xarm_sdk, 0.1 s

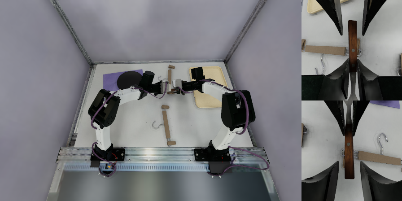R 402 -111 97, 21 82 -53, 91 3 42, 38. L 398 -51 99, 25 -86 -45, -91 -4 -42, 14. Camera -109 21 864, 49 3 -87, 1 -100 -3
right.set_servo_cartesian([401.8, -111.2, 97.1, 141.5, -47.8, 122.5])
right.set_gripper_position(351)
left.set_servo_cartesian([398.0, -51.1, 99.2, -136.8, -52.2, -123.8])
left.set_gripper_position(128)

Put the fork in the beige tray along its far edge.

right.set_servo_cartesian([402.1, -111.2, 97.3, 141.4, -47.8, 122.6])
right.set_gripper_position(348)
left.set_gripper_position(0)
